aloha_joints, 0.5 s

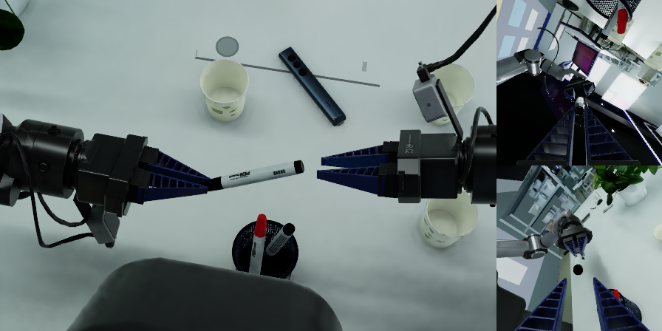R joints -41 -48 22 -71 -131 83 -134, 385 -91 284, -5 98 -18, 70 -9 -71, 38. L joints -24 34 -11 -74 -57 -82 154, 351 56 238, -2 -100 -9, 85 3 -53, 15. Camera 52 -55 1140, 35 6 -94, 17 -99 0
[-0.415, 0.586, -0.190, -1.298, -0.986, -1.430, 2.693, 0.15, -0.708, -0.838, 0.391, -1.231, -2.294, 1.450, -2.335, 0.37]

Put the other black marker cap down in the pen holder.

[-0.415, 0.586, -0.188, -1.293, -0.987, -1.431, 2.693, 0.00, -0.710, -0.833, 0.394, -1.230, -2.291, 1.457, -2.330, 0.37]
